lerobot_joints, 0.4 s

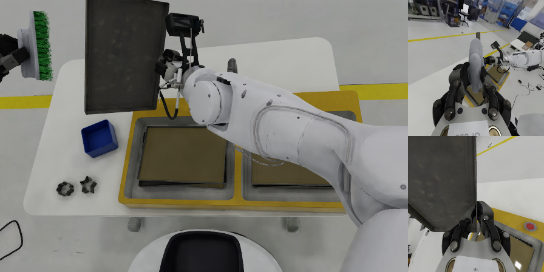R joints -19 -60 -9 -76 30 5 -8, 611 6 306, 71 63 -31, 37 -72 -59, 2. L joints 73 -35 -78 -100 6 -27 -31, 520 225 474, 64 -76 -13, -71 -64 29, 22. Camera 145 -211 867, 42 17 -89, 4 -98 -17
{"right_j1.pos": -19.4, "right_j2.pos": -60.4, "right_j3.pos": -9.2, "right_j4.pos": -76.4, "right_j5.pos": 29.7, "right_j6.pos": 5.0, "right_j7.pos": -8.2, "right_grip.pos": 2, "left_j1.pos": 72.7, "left_j2.pos": -34.9, "left_j3.pos": -78.0, "left_j4.pos": -99.8, "left_j5.pos": 6.1, "left_j6.pos": -27.4, "left_j7.pos": -30.6, "left_grip.pos": 20}

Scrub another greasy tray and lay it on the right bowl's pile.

{"right_j1.pos": -25.5, "right_j2.pos": -62.5, "right_j3.pos": -8.8, "right_j4.pos": -75.9, "right_j5.pos": 25.1, "right_j6.pos": 7.5, "right_j7.pos": -26.7, "right_grip.pos": 0, "left_j1.pos": 89.3, "left_j2.pos": -35.2, "left_j3.pos": -81.9, "left_j4.pos": -117.9, "left_j5.pos": 39.6, "left_j6.pos": -13.8, "left_j7.pos": -12.4, "left_grip.pos": 0}
